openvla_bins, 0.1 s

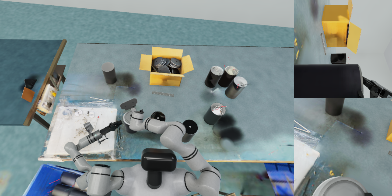R -67 102 1124, -6 -1 100, 90 -42 5, 0. L -178 164 1094, 85 -44 30, 2 -52 -85, 18. Camera 1189, 2 -53 -85

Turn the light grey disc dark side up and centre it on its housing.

133 127 128 128 128 128 0 128 128 128 128 128 128 75
